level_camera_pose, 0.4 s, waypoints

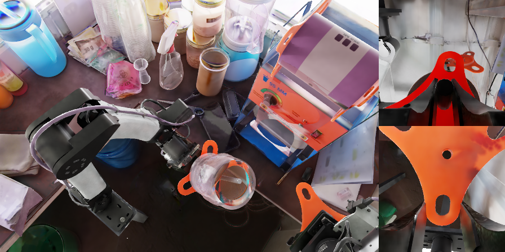R 253 628 -13, 21 88 43, 80 10 -59, 42. L 47 721 149, 67 43 -60, 66 3 75, 17. Camera 798, 0 92 38, 100 0 0
R563657247521588543580510441042 L512680287567543440566503575017

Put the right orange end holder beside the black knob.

R574671247519583552593501464000 L512680287567543440566503575000
